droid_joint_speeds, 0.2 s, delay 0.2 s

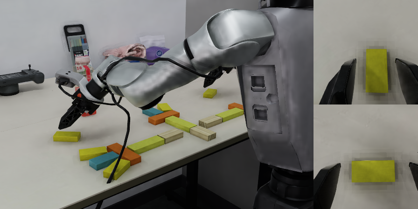R joints -67 -48 36 52 28 44 44, 404 -241 46, 49 27 -83, 44 -90 -2, 75. L joints -56 40 -34 29 -95 19 72, 388 271 47, 47 52 -72, 73 -68 -1, 43. Camera -393 630 386, 73 -60 -34, -63 -77 0

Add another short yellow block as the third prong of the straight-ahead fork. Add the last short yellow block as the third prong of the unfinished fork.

[0.08, 0.03, -0.02, 0.00, 0.02, -0.07, -0.05, 0.08, -0.07, -0.08, -0.04, 0.33, 0.10, -0.01, -0.25, 0.47]
